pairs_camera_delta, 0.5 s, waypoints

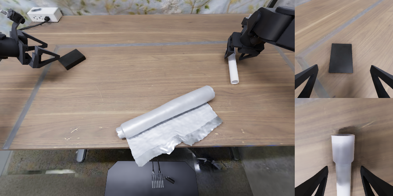R 359 -173 545, 4 34 94, 98 18 -11, 56. L -355 -172 476, 54 -19 82, 73 58 -35, 93. Base. Camera 412, 0 -51 -86

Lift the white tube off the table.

R: position x=-1 y=+6 z=+5 rotation rx=+0.0 ry=-0.1 rz=+0.0 grip=-39 | L: position x=+1 y=-1 z=-12 rotation rx=-0.7 ry=+0.4 rz=-0.3 grip=+1 | base forward=+0 left=+0 turn_left=+0.0
